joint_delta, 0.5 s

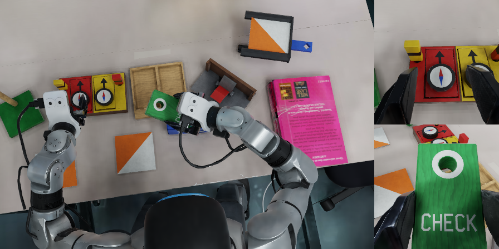R joints -47 -39 24 -23 45 58 22, 303 12 123, 38 79 -48, 91 -41 5, 60. L joints -24 52 11 -15 -71 62 27, 362 252 106, 84 1 -54, 1 -100 0, 50. Camera 81 0 921, 22 -2 -97, -10 -100 0

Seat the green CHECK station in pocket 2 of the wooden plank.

R439637508678605470183486 L500500500500500500500499
